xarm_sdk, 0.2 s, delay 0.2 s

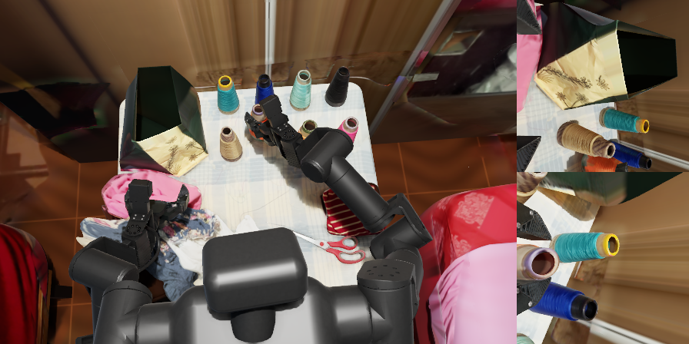R 580 -41 169, 71 37 -60, 46 -89 0, 45. L 363 223 230, 78 -12 -62, -16 -99 0, 108. Camera 27 -20 1331, 30 -1 -95, -7 -100 -1
right.set_servo_cartesian([579.9, -40.7, 168.9, -180.0, -53.5, 27.3])
right.set_gripper_position(357)
left.set_servo_cartesian([362.9, 222.7, 230.0, 179.9, -51.7, -9.0])
left.set_gripper_position(850)

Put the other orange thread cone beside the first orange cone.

right.set_servo_cartesian([559.2, -49.5, 177.7, -179.9, -53.5, 27.2])
right.set_gripper_position(219)
